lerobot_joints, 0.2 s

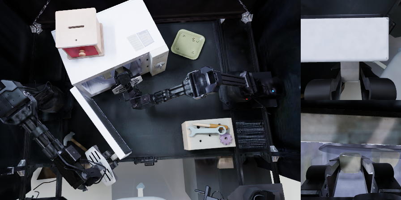R joints 7 48 -14 93 -70 -60, 126 123 82, 89 38 -24, -40 92 -4, 30. L joints -52 14 -2 21 77 89, -285 139 167, 20 -29 -94, -83 -56 -1, 17. Camera -239 -10 1010, 21 -1 -98, -6 -100 0
{"right_j1.pos": 7.4, "right_j2.pos": 47.9, "right_j3.pos": -14.2, "right_j4.pos": 92.6, "right_j5.pos": -70.2, "right_j6.pos": -59.8, "right_grip.pos": 48, "left_j1.pos": -51.6, "left_j2.pos": 14.1, "left_j3.pos": -1.9, "left_j4.pos": 20.8, "left_j5.pos": 77.3, "left_j6.pos": 89.1, "left_grip.pos": 27}

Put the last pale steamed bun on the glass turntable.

{"right_j1.pos": 6.4, "right_j2.pos": 49.9, "right_j3.pos": -16.1, "right_j4.pos": 90.8, "right_j5.pos": -69.6, "right_j6.pos": -57.8, "right_grip.pos": 30, "left_j1.pos": -51.9, "left_j2.pos": 14.3, "left_j3.pos": -1.8, "left_j4.pos": 20.7, "left_j5.pos": 77.2, "left_j6.pos": 89.0, "left_grip.pos": 0}
